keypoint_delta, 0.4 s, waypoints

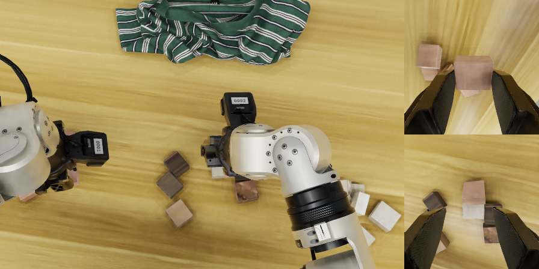R 33 702 219, -17 93 32, 99 15 8, 47. L -188 702 186, 1 100 -1, 16 -1 -99, 33. Camera 774, 0 95 32, 100 0 0

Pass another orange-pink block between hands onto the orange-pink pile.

R499500502511502502503498500 L497497505491502535501500469
